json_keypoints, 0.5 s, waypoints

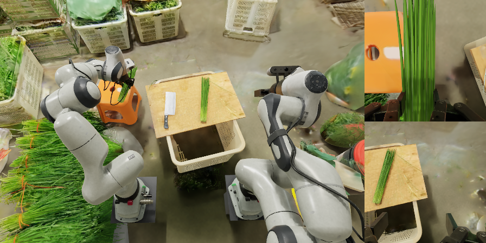R 350 -360 407, 48 -2 -88, 0 -100 3, 88. L 661 391 70, 8 2 -100, -15 -99 -3, 42. Camera -197 45 1205, 46 -1 -89, -2 -100 0
{"right": {"points": [291.7, -357.4, 511.9, 349.6, -306.4, 405.3, 349.5, -414.2, 408.2]}, "left": {"points": [651.1, 389.5, 189.4, 656.3, 360.6, 68.9, 665.8, 422.1, 70.7]}}

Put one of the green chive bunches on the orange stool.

{"left": {"points": [664.4, 463.0, 144.0, 672.7, 449.0, 24.6, 679.1, 469.8, 24.6]}}
